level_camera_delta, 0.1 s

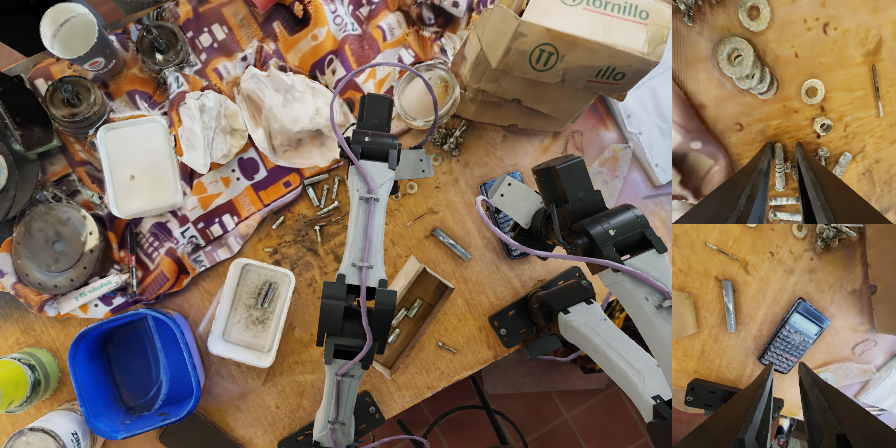R 322 823 39, -5 99 13, 55 -8 83, 24. L 92 933 126, 22 97 -3, 17 -7 -98, 23. Camera 948, 0 100 4, 100 0 0

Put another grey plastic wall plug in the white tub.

R500500500500500500501 L496495506503500502501
